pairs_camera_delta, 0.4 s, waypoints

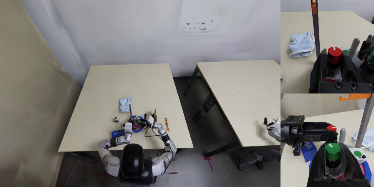R -10 243 957, -95 -20 22, 30 -74 61, 22. L -68 228 967, 17 -71 69, 98 17 -7, 21. Camera 1072, -2 -62 -79

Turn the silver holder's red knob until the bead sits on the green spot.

R: position x=-1 y=+0 z=+0 rotation rx=+0.4 ry=+0.1 rz=-0.2 grip=-22 | L: position x=-1 y=+0 z=+0 rotation rx=+0.3 ry=-3.1 rz=-4.2 grip=-21
